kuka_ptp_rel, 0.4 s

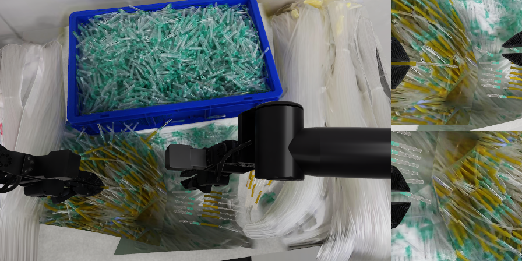R joints 90 -150 -74 -120 -66 48 12, 297 61 71, -7 44 -90, 99 16 0, 13. L joints 63 65 49 -148 14 37 -62, 237 271 121, 6 -43 -90, -99 -14 0, 4. Camera 157 17 803, 35 5 -93, 14 -99 0

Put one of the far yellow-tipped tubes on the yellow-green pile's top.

R: PTP_REL {A1 0.81, A2 -0.03, A3 0.23, A4 -0.79, A5 -0.27, A6 0.25, A7 -1.56}
R: GRIP(12.4)
L: PTP_REL {A1 1.07, A2 -1.82, A3 1.43, A4 0.82, A5 -1.11, A6 -2.26, A7 -1.81}
L: GRIP(0.0)
